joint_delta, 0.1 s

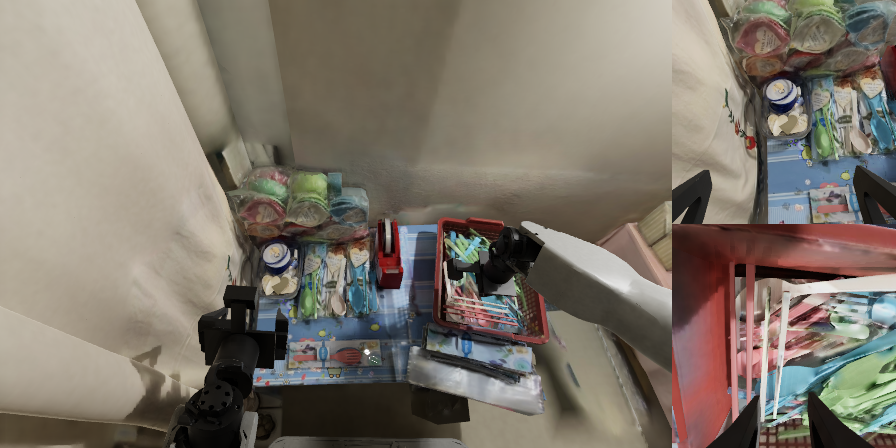R joints -26 -53 55 97 24 -42 69, 484 -274 139, 2 0 -100, 100 -10 2, 28. L joints -40 5 -3 -143 -3 49 -4, 353 218 329, 81 5 -58, -2 -99 -12, 88. Torso joints -574. Base. Camera 158 60 889, 56 2 -83, 1 -100 -2

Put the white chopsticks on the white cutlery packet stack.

R532503475484500489485501
